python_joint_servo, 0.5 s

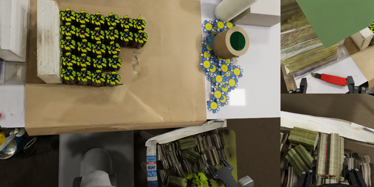R joints -74 17 52 -93 30 -23 62, 62 -484 -60, 75 27 -60, 40 -91 9, 42. L joints 71 46 -106 -123 -58 57 -64, 259 414 284, 74 -34 -58, -41 -91 2, 71. Camera 293 -13 699, 7 -21 -98, -3 -98 21
right.servo_j([-1.294, 0.305, 0.912, -1.632, 0.517, -0.409, 1.091])
right.gripper.move(0.042)
left.servo_j([1.237, 0.798, -1.856, -2.143, -1.012, 0.996, -1.113])
left.gripper.move(0.071)

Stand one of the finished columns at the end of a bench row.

right.servo_j([-1.207, 0.256, 1.005, -2.013, 0.330, -0.489, 0.990])
right.gripper.move(0.030)
